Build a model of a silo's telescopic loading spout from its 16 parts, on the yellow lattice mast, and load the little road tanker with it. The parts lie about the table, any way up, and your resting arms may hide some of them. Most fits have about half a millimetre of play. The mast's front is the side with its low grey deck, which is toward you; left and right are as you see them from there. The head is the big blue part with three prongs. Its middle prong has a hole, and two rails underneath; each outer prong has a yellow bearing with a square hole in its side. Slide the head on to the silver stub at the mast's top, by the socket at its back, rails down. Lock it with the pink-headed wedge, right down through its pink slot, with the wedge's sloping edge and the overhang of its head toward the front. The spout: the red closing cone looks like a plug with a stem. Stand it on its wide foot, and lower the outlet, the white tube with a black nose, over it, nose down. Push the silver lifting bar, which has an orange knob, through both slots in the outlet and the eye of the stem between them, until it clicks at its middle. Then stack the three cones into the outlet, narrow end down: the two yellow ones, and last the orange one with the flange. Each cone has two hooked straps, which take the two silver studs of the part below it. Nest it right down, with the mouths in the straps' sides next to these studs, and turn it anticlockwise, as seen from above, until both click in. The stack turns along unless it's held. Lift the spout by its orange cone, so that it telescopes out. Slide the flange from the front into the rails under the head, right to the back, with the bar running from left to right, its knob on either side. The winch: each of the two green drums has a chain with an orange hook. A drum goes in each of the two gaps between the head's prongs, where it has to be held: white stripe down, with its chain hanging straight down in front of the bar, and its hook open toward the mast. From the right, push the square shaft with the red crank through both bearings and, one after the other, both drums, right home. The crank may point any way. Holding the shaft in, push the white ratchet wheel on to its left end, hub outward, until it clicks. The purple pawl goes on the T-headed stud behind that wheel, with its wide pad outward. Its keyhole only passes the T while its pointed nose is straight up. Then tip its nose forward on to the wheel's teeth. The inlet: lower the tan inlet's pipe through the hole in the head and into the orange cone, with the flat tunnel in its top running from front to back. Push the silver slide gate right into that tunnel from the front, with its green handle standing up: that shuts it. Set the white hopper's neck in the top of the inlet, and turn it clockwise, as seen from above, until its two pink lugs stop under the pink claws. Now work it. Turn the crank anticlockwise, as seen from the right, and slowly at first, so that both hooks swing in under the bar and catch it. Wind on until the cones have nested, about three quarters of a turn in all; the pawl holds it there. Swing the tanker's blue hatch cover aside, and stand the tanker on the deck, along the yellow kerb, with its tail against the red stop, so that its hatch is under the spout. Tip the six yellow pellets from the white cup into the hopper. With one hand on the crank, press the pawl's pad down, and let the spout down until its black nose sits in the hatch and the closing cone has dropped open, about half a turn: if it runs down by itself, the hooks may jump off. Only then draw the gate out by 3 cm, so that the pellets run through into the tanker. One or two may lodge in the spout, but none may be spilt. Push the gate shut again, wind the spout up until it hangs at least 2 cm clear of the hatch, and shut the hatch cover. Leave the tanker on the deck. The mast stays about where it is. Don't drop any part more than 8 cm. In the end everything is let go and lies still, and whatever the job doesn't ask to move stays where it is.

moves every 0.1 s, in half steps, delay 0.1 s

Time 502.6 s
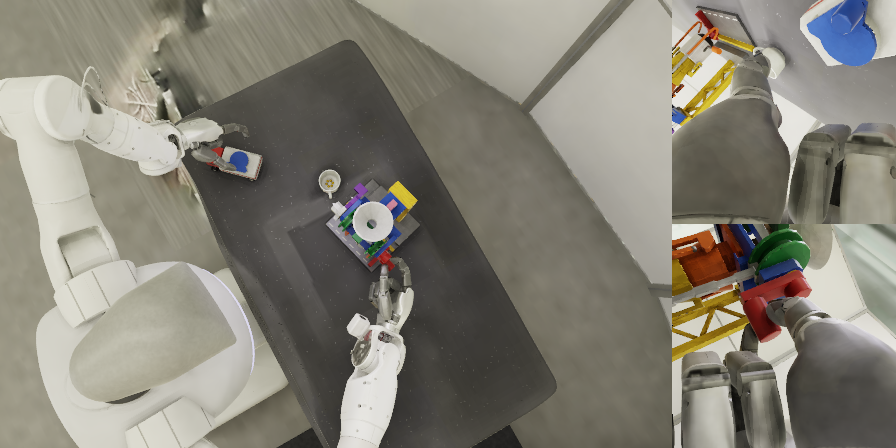C582 R528771266466464587448430451016e497740147 L431800343553581476530509595084e374688325

L475514505503498499500
L474514507504496500500
L475514505e473516504
L483510504e475512503
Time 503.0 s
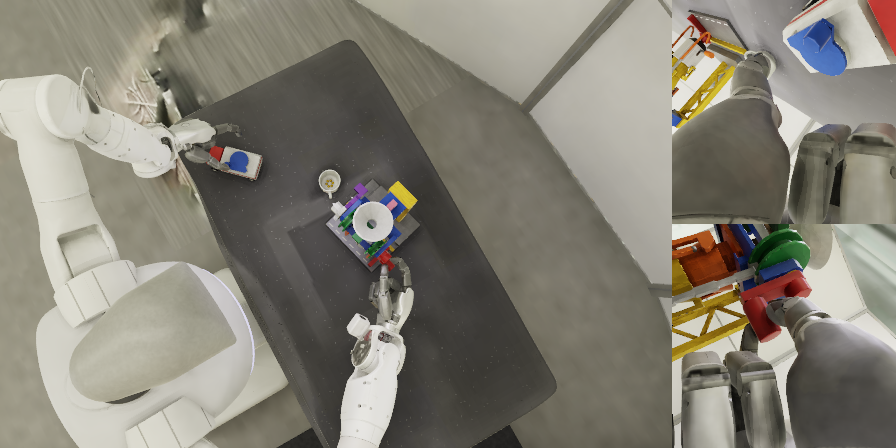C582 R528771266466464587448430451016e497740147 L426803344553582479529506596084e372691326

L487508506503498499500
L483508504
L482508502
L483508504503498499500
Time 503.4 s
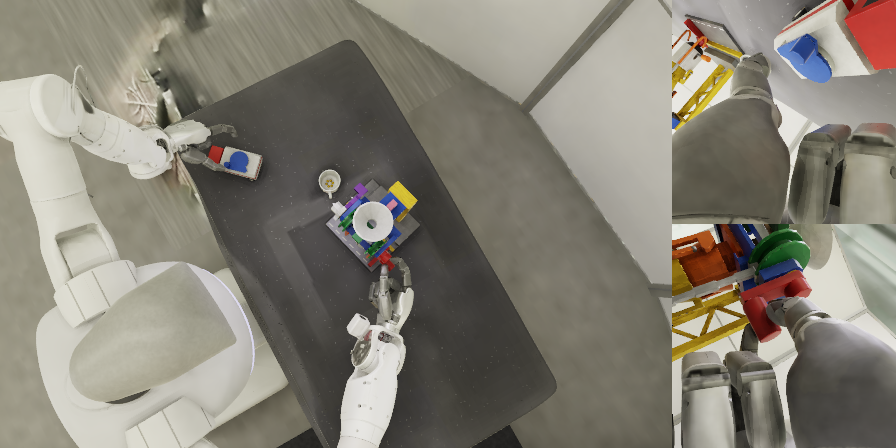C582 R528771266466464587448430451016e497740147 L422805344554582480528505596084e368693327

L485508505
L486508503
L486506503
L489506502503500499500
